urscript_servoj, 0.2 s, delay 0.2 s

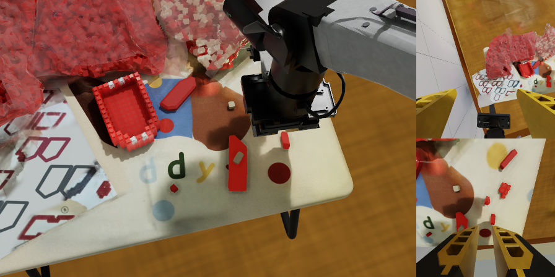R joints 35 113 80 -56 0 27, 297 -96 47, 1 2 -100, 15 -99 -2, 20. L joints 13 76 97 -83 5 11, 273 359 315, 48 2 -87, 2 -100 -1, 94. Camera -2 4 703, 39 -1 -92, -1 -100 1
servoj([0.6170, 1.9642, 1.3992, -0.9853, -0.0008, 0.4695]) # right
rq_move(201) # right
servoj([0.2285, 1.3262, 1.6938, -1.4452, 0.0947, 0.1907]) # left
rq_move(0) # left

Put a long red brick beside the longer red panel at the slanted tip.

servoj([0.6162, 1.9684, 1.3879, -0.9807, 0.0186, 0.4511]) # right
rq_move(202) # right
